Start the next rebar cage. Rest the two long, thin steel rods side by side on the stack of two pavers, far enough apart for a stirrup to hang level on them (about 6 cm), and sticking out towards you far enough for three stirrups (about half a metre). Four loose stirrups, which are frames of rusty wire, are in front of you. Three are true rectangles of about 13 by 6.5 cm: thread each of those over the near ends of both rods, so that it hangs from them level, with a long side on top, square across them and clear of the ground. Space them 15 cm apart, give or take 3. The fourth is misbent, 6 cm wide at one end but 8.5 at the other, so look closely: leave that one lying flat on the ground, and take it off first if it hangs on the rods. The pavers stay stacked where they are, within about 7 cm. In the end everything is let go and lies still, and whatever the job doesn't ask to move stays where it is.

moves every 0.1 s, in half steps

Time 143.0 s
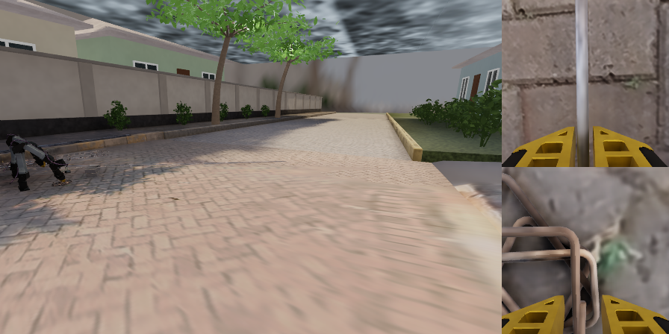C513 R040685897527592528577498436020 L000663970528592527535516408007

R505512511501498494500 L498504497506500498494
R505510511501498494500 L494508499
R505512511 L494510502
R502512511 L492510503
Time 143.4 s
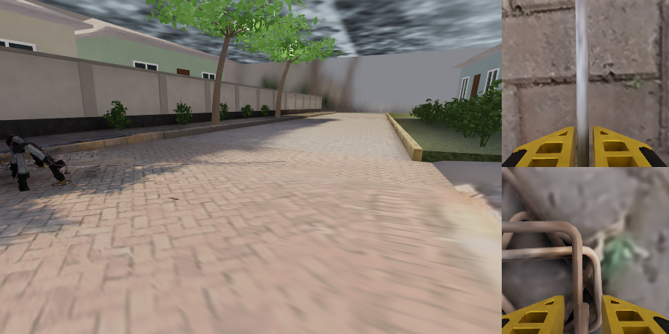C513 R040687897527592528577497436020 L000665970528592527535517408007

R502512511 L489506502
R505508511 L488506503
R508502512 L488508503
R510500512 L488506503
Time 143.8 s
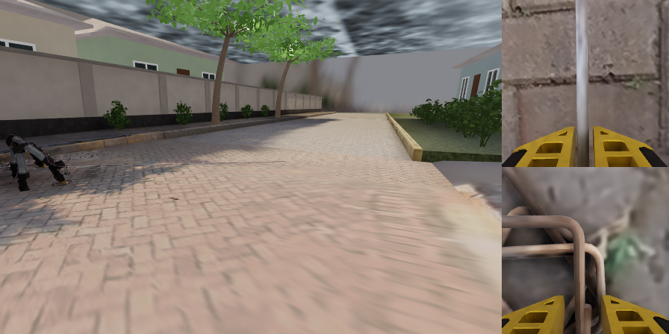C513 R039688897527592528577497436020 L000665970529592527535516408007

R508500512 L488506503505500504494
R508500512 L488508503505500504494
R505500511 L488506503505500504494
R504500510 L489506502
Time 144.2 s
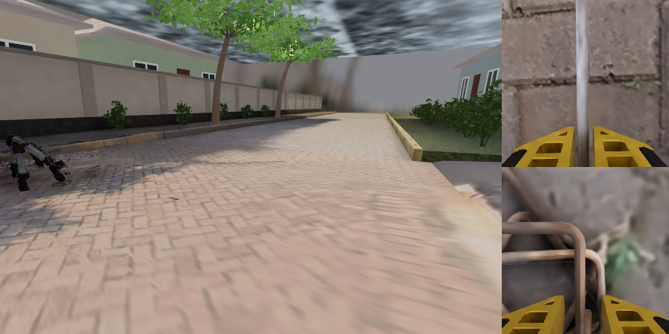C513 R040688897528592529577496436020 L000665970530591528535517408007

R503500505 L489506502
L489506502
L489506502
L489506502
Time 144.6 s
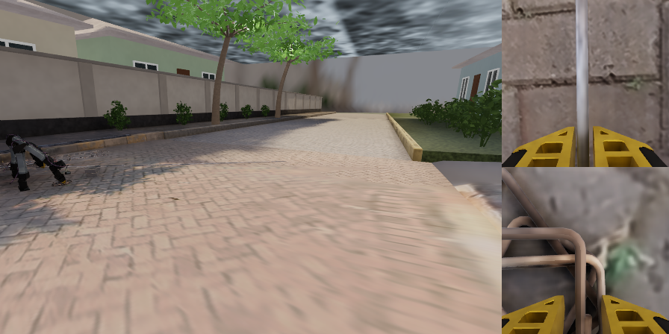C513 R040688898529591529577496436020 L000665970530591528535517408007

L489506502
R498500501500500500480 L489506502502500503521
R498500501500500500480 L489506502502500503521
R500500500500500500493 L492504503502500503517
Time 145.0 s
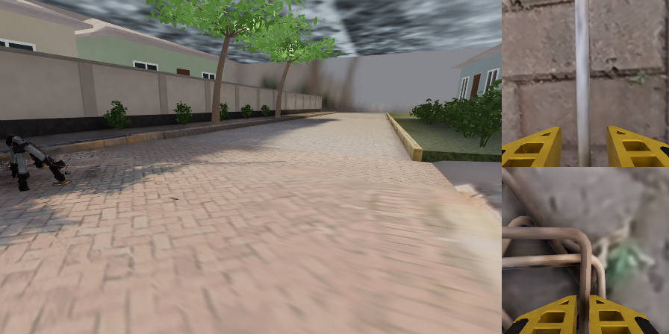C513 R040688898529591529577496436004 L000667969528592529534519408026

L504492502
L506490501
L506490501
L496470500
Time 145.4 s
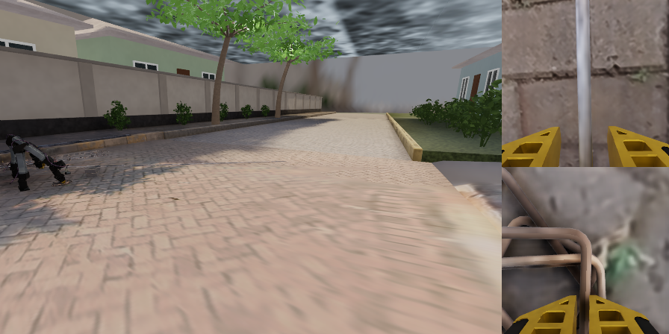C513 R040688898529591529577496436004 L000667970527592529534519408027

L487452499
R485478495 L489422509496498493505
R469460492 L495396518489498490505
R465430497499498498497 L495408541484496486510
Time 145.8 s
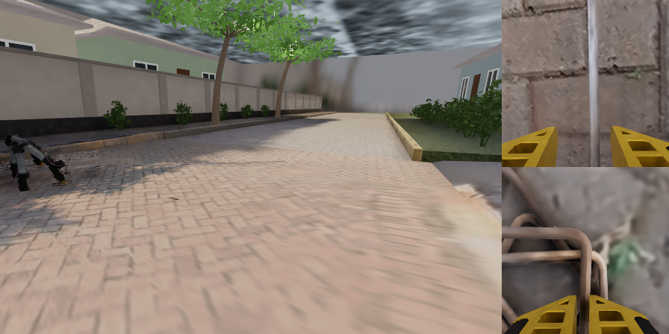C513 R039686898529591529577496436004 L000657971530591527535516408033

R465408505501496497497 L490434559479498490508
R471402511501494497497 L481464567478502495505
R466410524500488493497 L478478566478508495509
R453420535501484490497 L473486562475512495509
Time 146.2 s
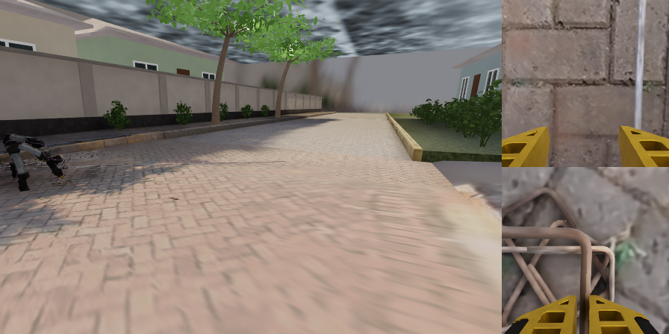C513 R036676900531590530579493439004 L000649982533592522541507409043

R442432539500480488497 L473488558477514493505
R437444538501482487497 L474486557476516492509
R430454535500482486497 L478484554475516490509
R426464533500484486497 L477486553475516490505
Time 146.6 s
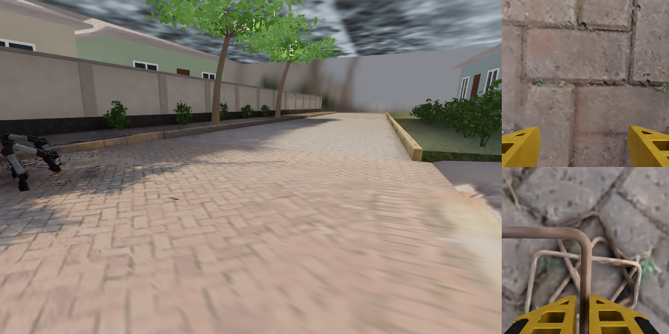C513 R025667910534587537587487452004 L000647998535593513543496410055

R424470530500484486497 L477484553474518488509
R427472527499486484497 L480480553474520486508
R431472525499486484497 L484474553475518483500
R431470525498486482497 L491468556476520482508
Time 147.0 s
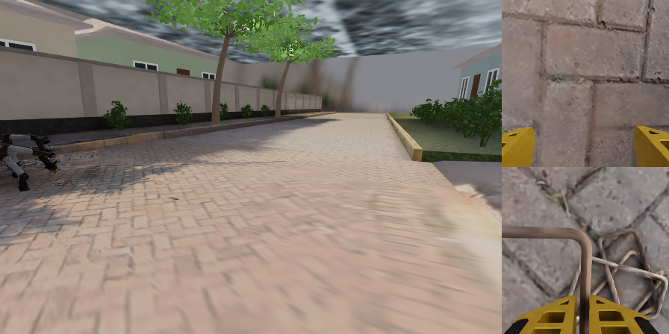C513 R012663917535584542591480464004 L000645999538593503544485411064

R431470523499488479497 L497470559476520482508
R435470520499490479497 L499480558476520485505
R436472515499492479497 L501486549477518486500
R437472512499494477497 L505488542481518486500
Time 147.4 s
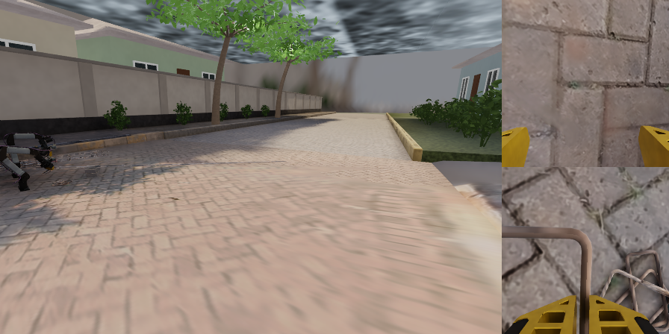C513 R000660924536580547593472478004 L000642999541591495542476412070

R435472510499494477497 L508488538484516486500
R464478499500502481497 L510490522487514487500
R469478496501506480497 L512492507488512489500
R461476499502504477497 L512494492491512489500
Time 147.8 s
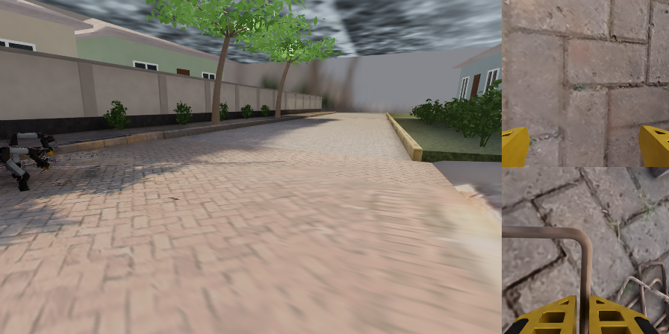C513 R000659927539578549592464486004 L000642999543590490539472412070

R439472505503496475497 L513494491492510491500
R462474503503502479497 L514494496494508490500
R469472501503506479497 L513494499495506492500
R462466503507504477497 L512496500495506492500
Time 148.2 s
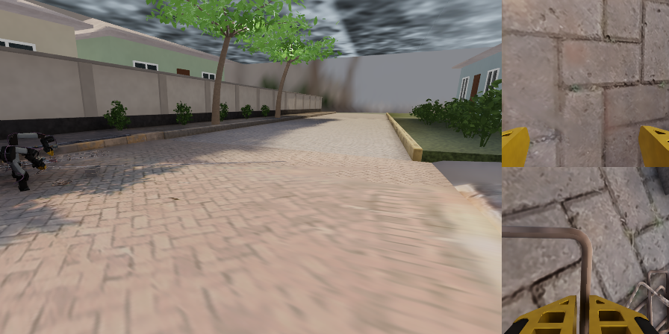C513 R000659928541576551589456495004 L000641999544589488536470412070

R440460507507498474497 L507498500497504495500
R459460507509502480497 L504498500
R466462503509506477497
R460464500509504477497
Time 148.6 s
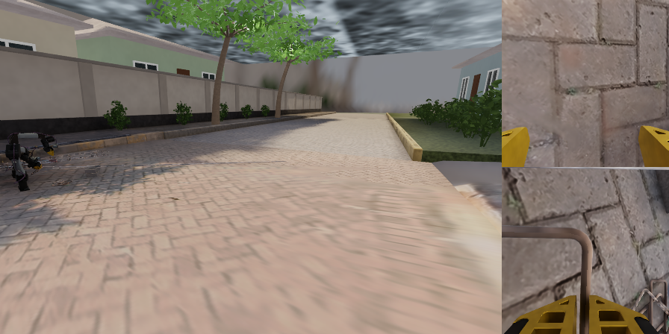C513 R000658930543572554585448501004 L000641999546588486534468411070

R439464501507498474497
R460466500508500479497
R465464501509502477497
R461464501510502475497
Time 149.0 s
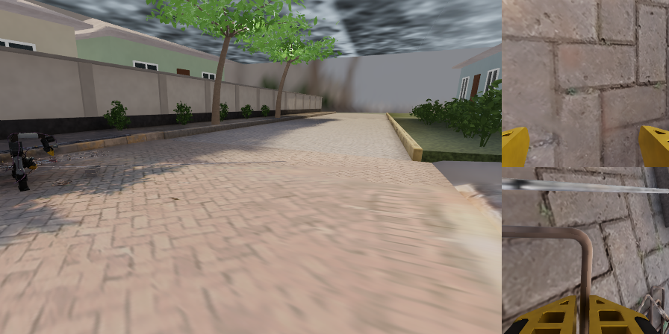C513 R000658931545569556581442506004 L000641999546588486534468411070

R441464504508496471497
R457464504508498476497
R464462507507498474497
R461460513508496471497
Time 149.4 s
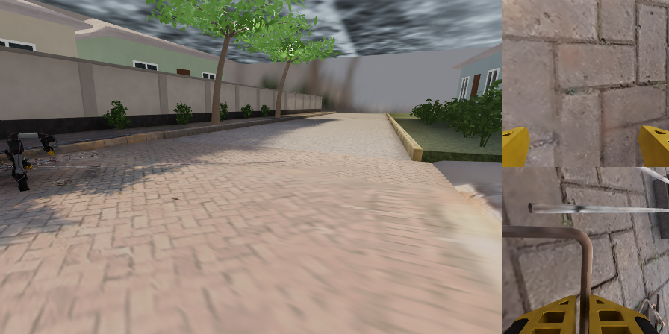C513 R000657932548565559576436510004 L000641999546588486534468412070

R444462519505490466497
R459466517505492471497
R467464530506492468497
R471462544503490465497
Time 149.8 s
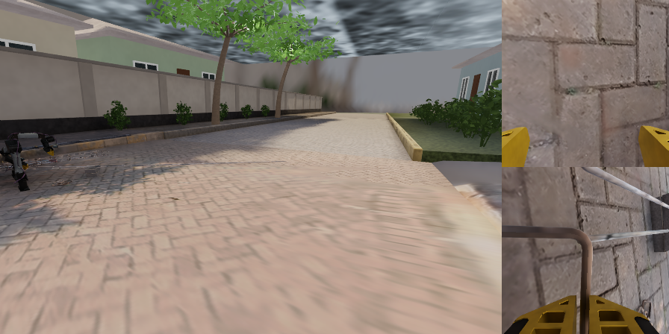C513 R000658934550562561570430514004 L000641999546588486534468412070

R461464558503486460497
R472466549501486461497
R484466553500486462497
R493464556500486462497
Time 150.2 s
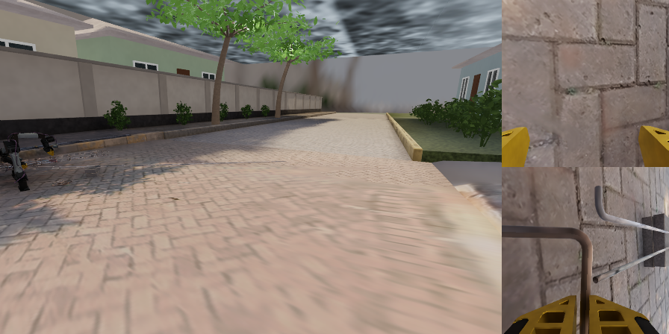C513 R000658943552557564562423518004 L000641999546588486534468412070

R497464562499486465497
R503466560500490467497
R507468555501492471497
R505468549503492475497
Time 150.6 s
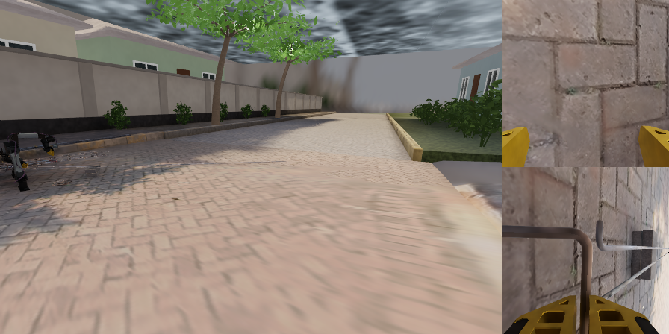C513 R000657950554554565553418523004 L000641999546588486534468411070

R508470535503494479497
R509472532504496481497
R510472534505496482497
R511474536507496481497
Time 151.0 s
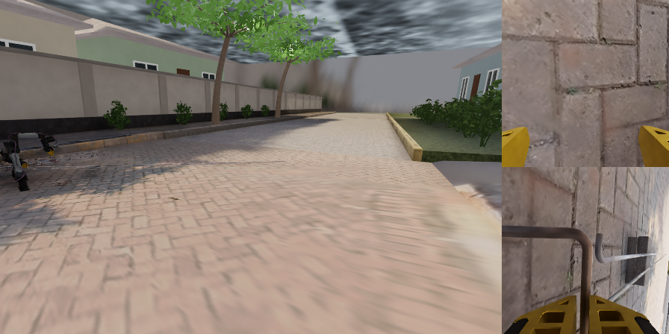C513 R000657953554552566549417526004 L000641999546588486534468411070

R513474535507496481497
R511474536507498481497
R511474536506498484497
R512472530507498486497
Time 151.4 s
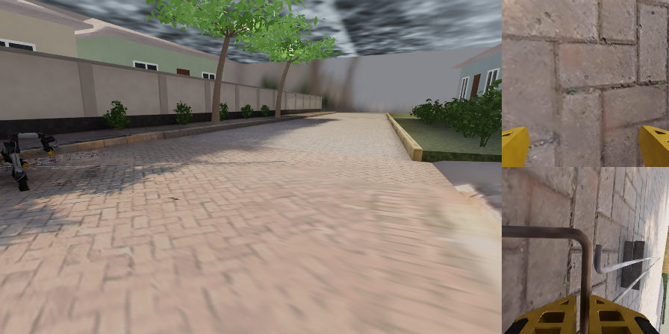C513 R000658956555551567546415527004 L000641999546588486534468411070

R515470524507500486497
R515470519509500487497
R515470516507500488497
R515472516507502488497
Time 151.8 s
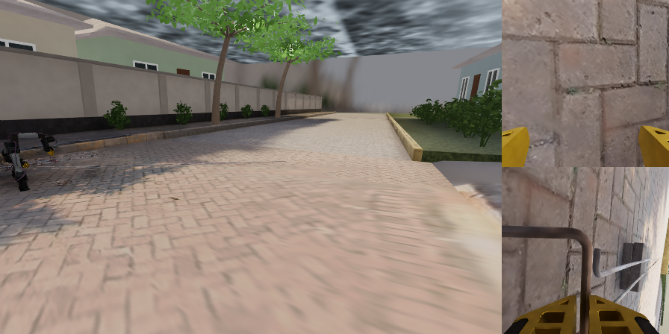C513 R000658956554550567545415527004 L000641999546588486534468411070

R515472516507502488497
R513474513505502490497
R513484506502500489497
R509492499499500491497
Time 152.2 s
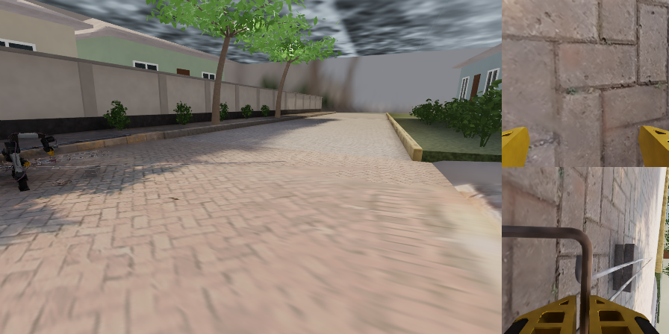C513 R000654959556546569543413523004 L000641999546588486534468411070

R507498496497500492497
R505502497
hold
hold
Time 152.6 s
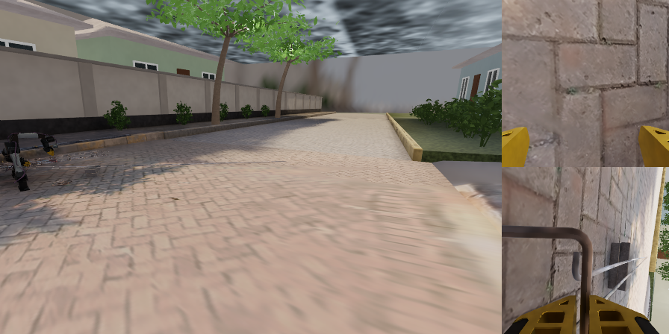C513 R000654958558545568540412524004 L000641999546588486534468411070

hold
hold
R518496510503506505497
R536494520506514506497
R552494526507518507497
